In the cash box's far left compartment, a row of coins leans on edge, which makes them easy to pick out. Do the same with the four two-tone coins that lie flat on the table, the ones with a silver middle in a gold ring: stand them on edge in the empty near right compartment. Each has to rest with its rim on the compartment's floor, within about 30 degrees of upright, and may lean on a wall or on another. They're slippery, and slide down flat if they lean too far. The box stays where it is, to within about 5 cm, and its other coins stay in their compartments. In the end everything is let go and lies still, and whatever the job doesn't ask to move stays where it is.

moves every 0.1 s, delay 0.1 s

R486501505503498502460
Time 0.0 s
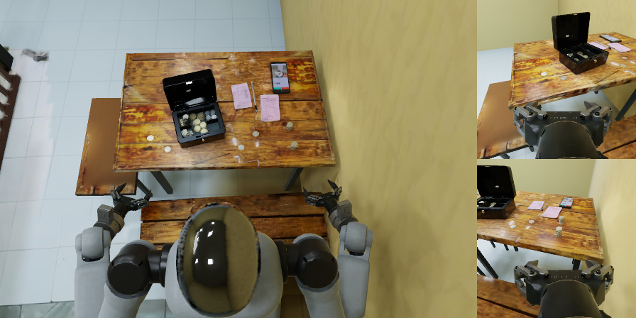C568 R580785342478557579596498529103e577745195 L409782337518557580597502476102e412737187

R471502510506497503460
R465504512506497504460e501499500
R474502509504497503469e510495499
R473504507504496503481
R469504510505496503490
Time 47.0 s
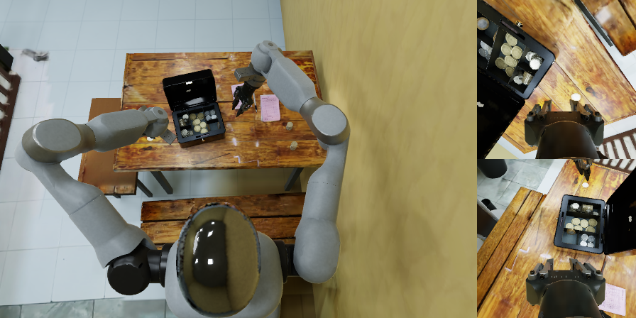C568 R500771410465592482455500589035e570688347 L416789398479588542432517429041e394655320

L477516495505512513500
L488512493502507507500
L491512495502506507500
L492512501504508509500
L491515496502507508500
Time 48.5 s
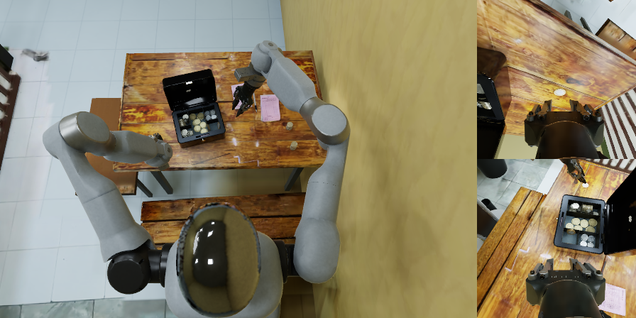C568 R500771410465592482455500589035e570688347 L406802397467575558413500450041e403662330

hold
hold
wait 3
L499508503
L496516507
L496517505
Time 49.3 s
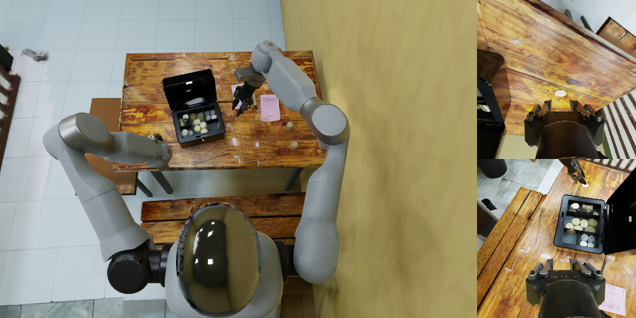C568 R500771410465592482455500589035e570688347 L405805398467575558413500450041e402665330

L498512503
L501509502
L501507501e495511501
L501503501500500500496e494508500
L499503499
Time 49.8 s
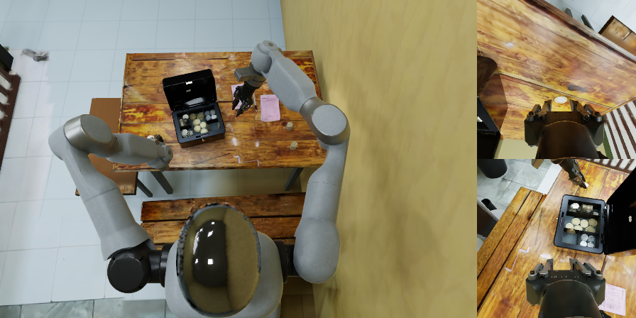C568 R500771410465592482455500589035e570688347 L405809399467574558413501450041e401670332

L499503498
L499502497
L499502497
L499502497
L499502497500500501462
L499502497500500501462
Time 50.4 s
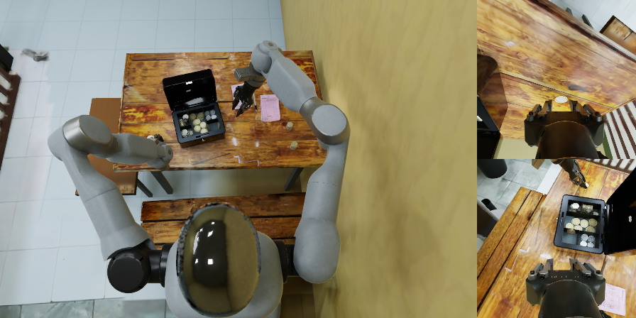C568 R500771410465592482455500589035e570688347 L405809399467574558414501450030e401670332

L500503498499500500470
L500503498499500500470
L501502498499500500470
L501498497
L500493497
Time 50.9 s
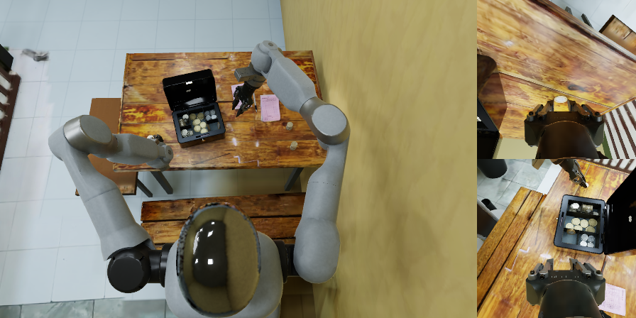C568 R500771410465592482455500589035e570688347 L405808399466574558414500450030e399669330

L502485499498497495490
L502479500496492490490
L507473503495490487490e472485476
L512472504495489486490e473488476
L516473506496488486490
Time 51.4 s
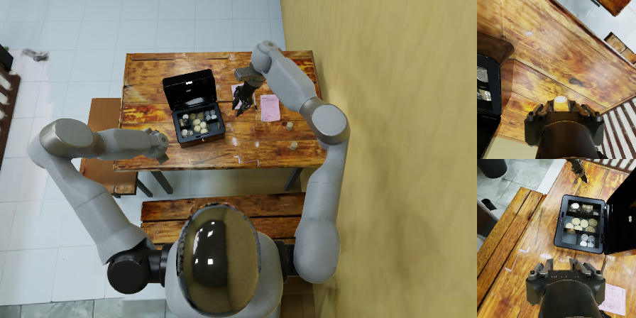C568 R500771410465592482455500589035e570688347 L407799398473584547422510438030e392664323

L519475507496489486490
L521478507495489486490
L522480508495488486490
L526482509495488486490
L527484509495488486490
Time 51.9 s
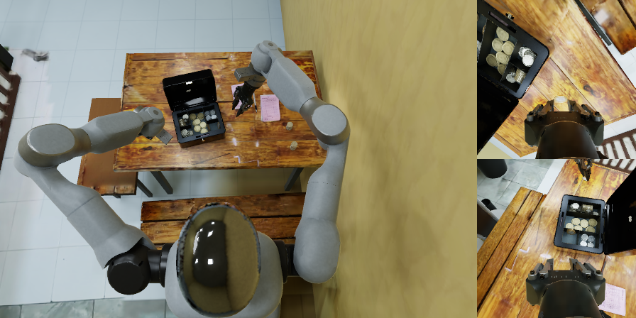C568 R500771410465592482455500589035e570688347 L420789399487593533442520421030e387662318

L529487509495489486490
L530490507495489485490
L532491508495488486490
L533493508495488486490
L535494509495489486490
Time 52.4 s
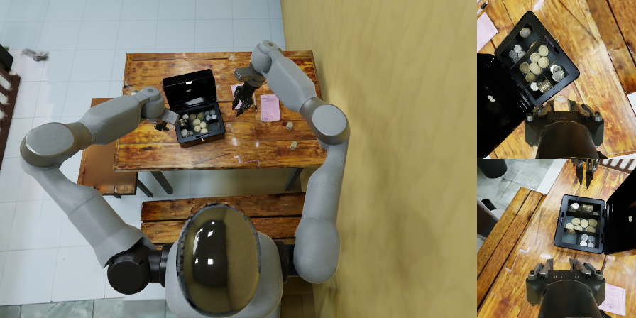C568 R500771410465592482455500589035e570688347 L437784402507597523466525409030e387666320

L534496508494488486490
L520498506497493492490
L519499506497493492490
L530500506495490488490
L521500506497493492490
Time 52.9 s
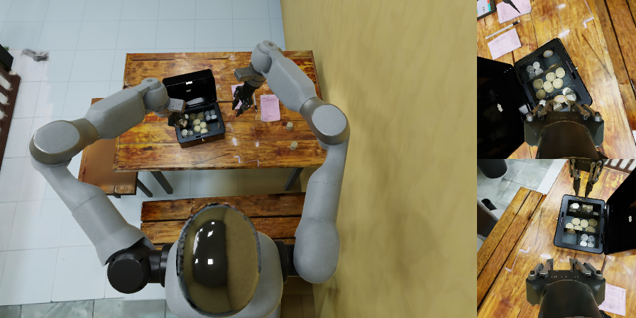C568 R500771410465592482455500589035e570688347 L452783405524595517488521403030e388671324

L521501506497493492490
L530501506495490488490
L520502505497494492490
L520502506497493492490
L528502507496490489490
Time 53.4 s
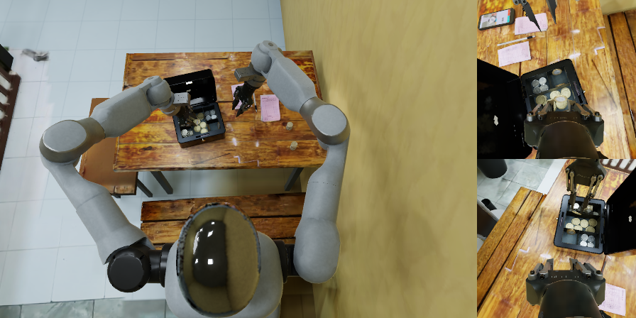C568 R500771410465592482455500589035e570688347 L463783407537591516503516401030e390677327

L520504504497493492490
L516504504497494493490
L519503505497493492490
L518505504497493492490
L512503503498496495490
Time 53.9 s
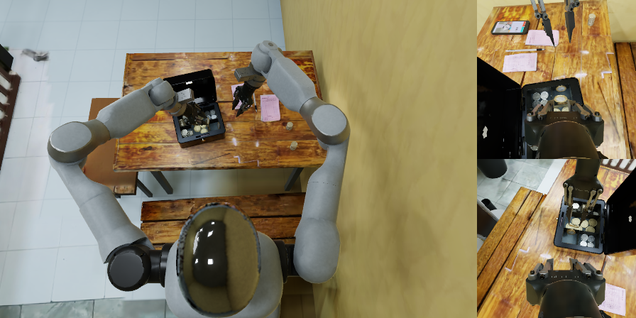C568 R500771410465592482455500589035e570688347 L474785409549586516518508402030e390684328

L509503503498496496490
L510502503498496495490
L509503502498497496490
L507502502499497497490
L507501503499497497490
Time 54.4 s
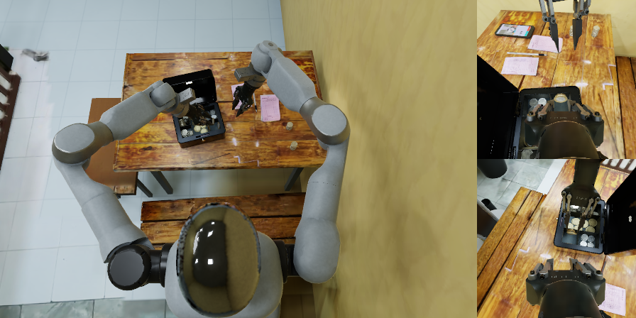C568 R500771410465592482455500589035e570688347 L478786410554582516524503403030e391688329

L506502501499497497490
L505503501499497497490
L506502501499498497490
L504502501e504497502
L501500502e503495502
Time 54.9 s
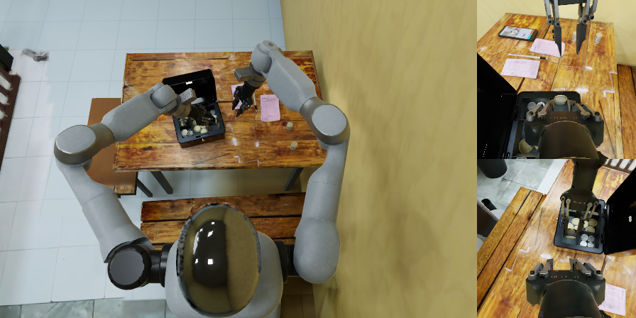C568 R500771410465592482455500589035e570688347 L481787410558580517528500404030e391689329

L499499502
L500499502
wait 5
L500509500
L500516500
L499519498
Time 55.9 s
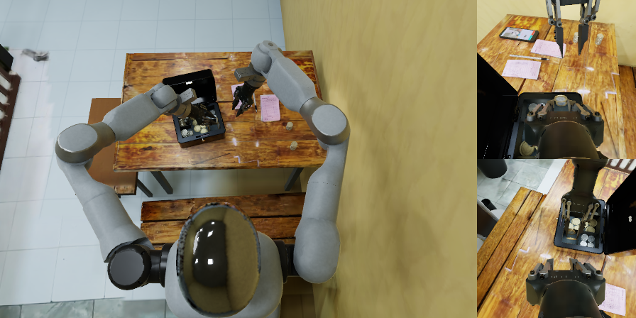C568 R500771410465592482455500589035e570688347 L481790411558580517528501404030e392689330

L499513499
L500510500
L500510499
L500510498e506496503
L500509499e507494504
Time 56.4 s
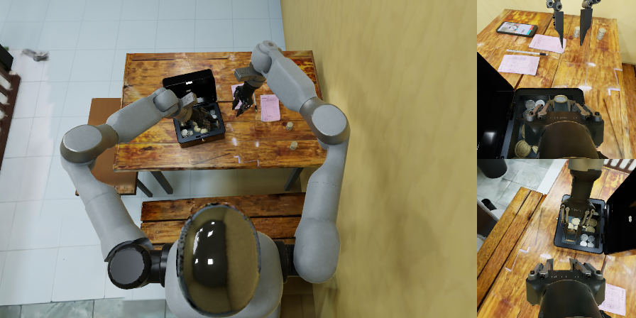C568 R500771410465592482455500589035e570688347 L481795410558580517528500404030e393692331

L499505500
L500504501
L501505501
L501507500
L500505499
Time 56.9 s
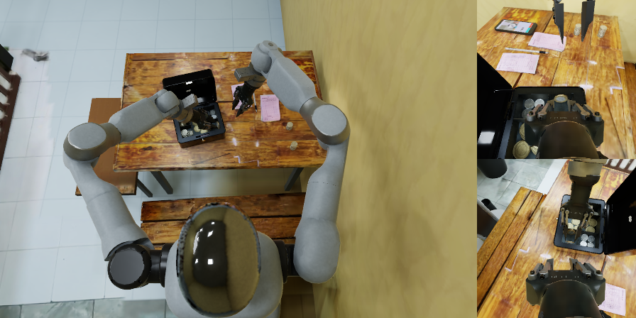C568 R500771410465592482455500589035e570688347 L482797411557580517528501404030e395691332

L500503499e503496501
Le502496501
hold
hold
hold
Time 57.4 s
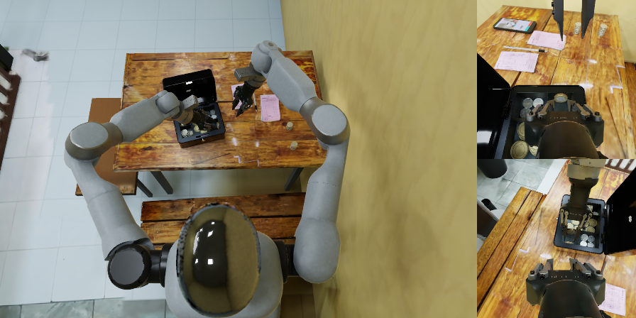C568 R500771410465592482455500589035e570688347 L482798411558580517528500404030e396690333

L499499500500500500514
L500499500500500500505
hold
hold
hold
hold
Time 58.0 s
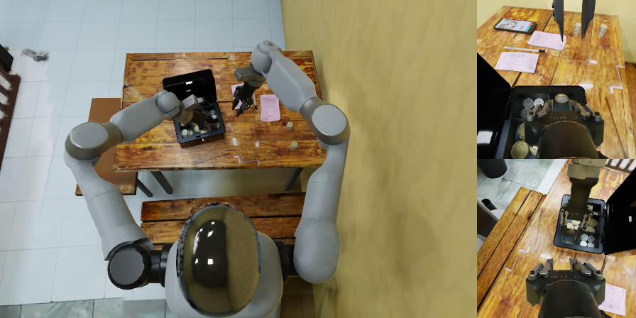C568 R500771410465592482455500589035e570688347 L482798411558580517528500404036e395690333

L499497499
L497494499
L495486498
L494480497
L490471496499501502500
L486466495499503505500
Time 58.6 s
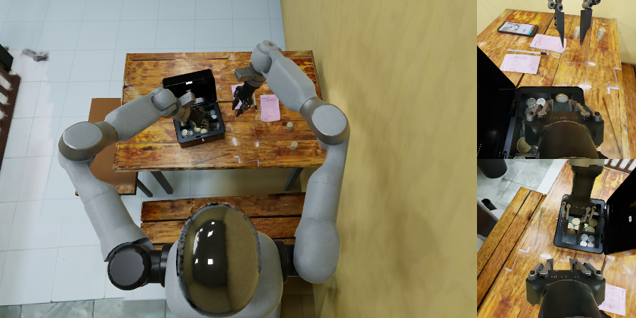C568 R500771410465592482455500589035e570688347 L478790410556581516528500404036e393685330

L481464498499504506500
L477467498498503506500
L471471499499502506500
L468472501499503506500
L480485500499502504500
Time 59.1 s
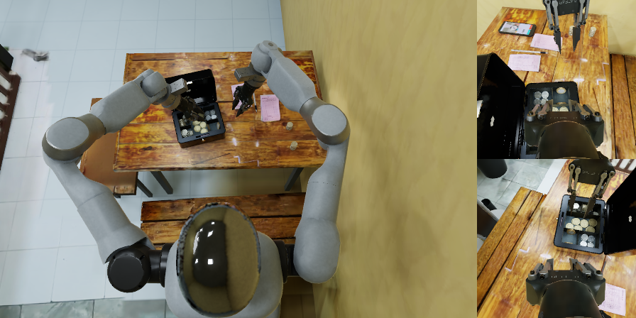C568 R500771410465592482455500589035e570688347 L466773408548587510521500402036e391675327

L493495502
L499502499
L500502499
L500502499
L500501499
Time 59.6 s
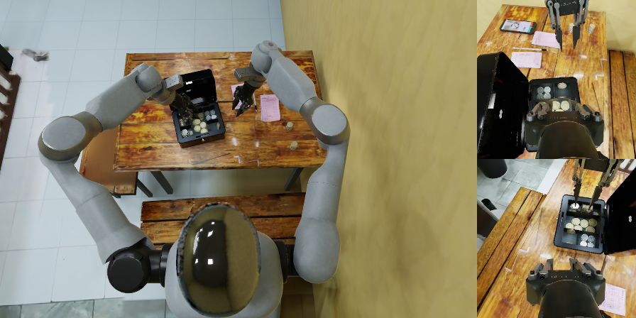C568 R500771410465592482455500589035e570688347 L464772409547587511522500402036e391672326

L500501499
hold
hold
hold
hold
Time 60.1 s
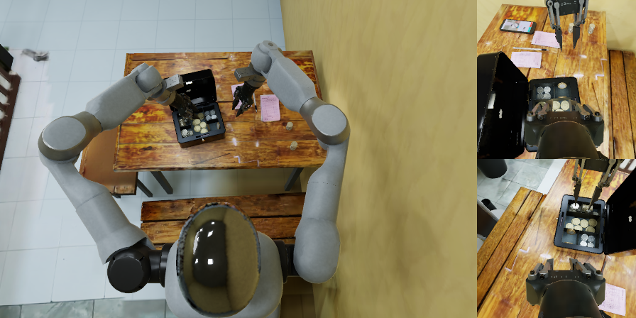C568 R500771410465592482455500589035e570688347 L464772409547588511522500402036e391672326

hold
hold
hold
hold
hold
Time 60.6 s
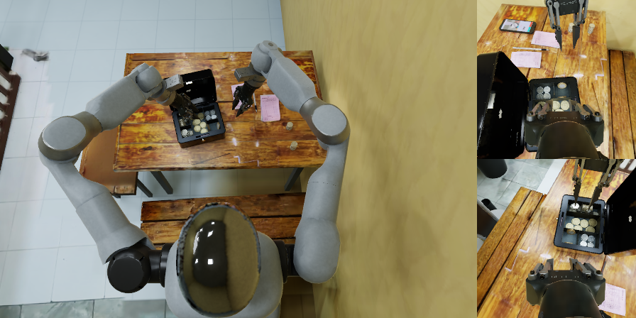C568 R500771410465592482455500589035e570688347 L464772409547588511521500402036e391672326

done
